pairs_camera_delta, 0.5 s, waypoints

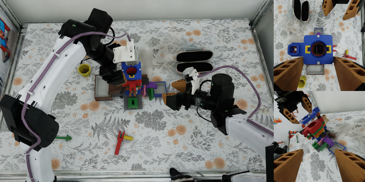R 118 -1 775, -84 -25 47, 53 -48 70, 75. L -48 -72 752, 51 33 79, 5 91 -41, 68. Camera 845, -1 -42 -91

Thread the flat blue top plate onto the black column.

R: position x=+0 y=+0 z=+0 grip=-1 | L: position x=+0 y=+6 z=+13 rotation rx=-0.5 ry=-0.4 rz=+0.0 grip=-12
